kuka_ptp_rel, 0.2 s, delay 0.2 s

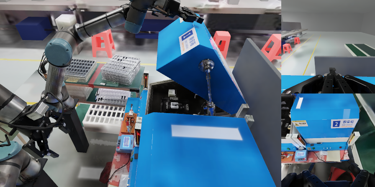R joints -72 -53 -111 -76 82 -164, 377 -312 427, 51 1 -86, -1 -100 -2, 88. L joints -83 -116 -44 -41 83 -178, 855 191 678, 94 0 -35, 0 -100 0, 0. Camera 672 -604 944, -8 74 -67, 100 10 -1

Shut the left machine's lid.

L: PTP_REL {A1 0.17, A2 2.22, A3 -4.20, A4 1.92, A5 -0.15, A6 0.07}
L: GRIP(0.3)
